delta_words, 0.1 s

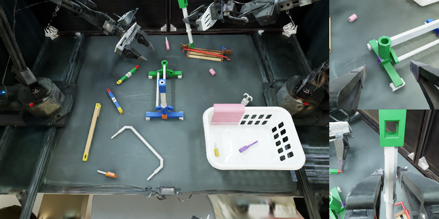R 75 483 676, -80 37 47, 54 10 84, 14. L -78 570 582, 83 40 -40, -42 -3 -91, 59. Camera 674, -2 87 50, 100 2 0

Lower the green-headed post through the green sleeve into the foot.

R left 28 up 17 near 21 tipaway 4 ccw 7 tipleft 4 close 14 L right 0 tipaway 0 open 1
